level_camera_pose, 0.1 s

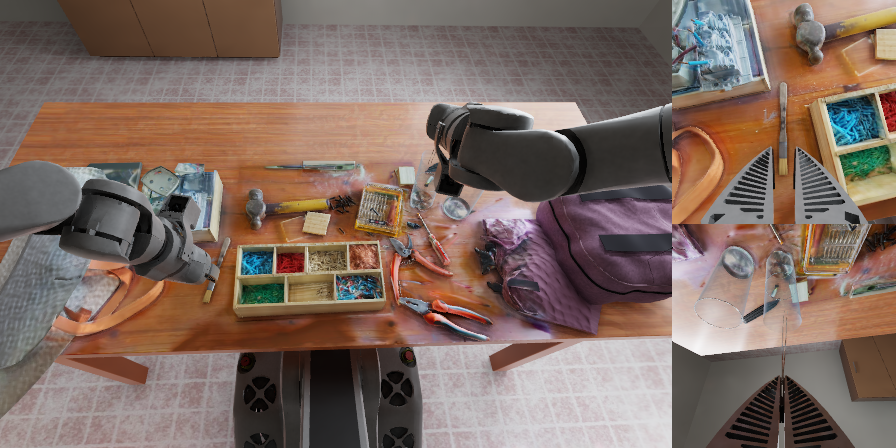R 234 493 537, 17 60 78, -98 -1 22, 2. L -241 686 288, 2 98 21, 99 1 -15, 27. Camera 742, 3 85 52, 100 -3 0
R559623384517560578402499522002 L440671322502598521599501485027

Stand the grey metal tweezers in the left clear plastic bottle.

R559628384517560578402500522000 L440671322502598521599501485026
